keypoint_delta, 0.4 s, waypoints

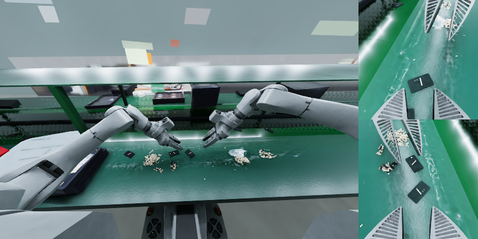R 151 460 447, -52 85 9, 18 0 98, 46. L -2 486 451, 64 74 19, 29 0 -96, 46. Base. Camera 588, 0 55 84, 100 1 0

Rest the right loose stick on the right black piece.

done
